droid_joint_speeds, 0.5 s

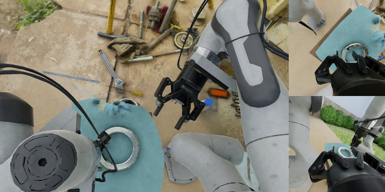R joints -6 -40 2 -144 47 38 28, 77 -187 497, -82 53 -21, 46 84 28, 71. L joints -57 -45 -24 -133 -16 91 58, -7 17 420, 2 -2 -100, 72 -70 3, 59. Camera -7 -73 1016, 28 -10 -95, -2 -100 10

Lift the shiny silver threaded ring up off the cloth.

[0.00, 0.00, 0.04, -0.05, 0.09, -0.01, 0.05, 0.20, -0.02, 0.09, -0.03, 0.06, 0.00, 0.00, 0.04, 0.31]
